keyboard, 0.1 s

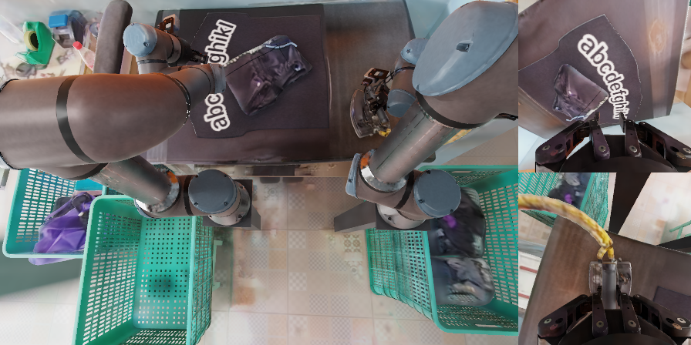R 362 942 482, 0 100 0, -96 0 -28, 30. L -272 795 630, 21 85 49, -92 0 39, 44. Camera 1036, -8 96 26, 100 8 0

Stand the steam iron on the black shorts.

R> r5 x30 L> x1
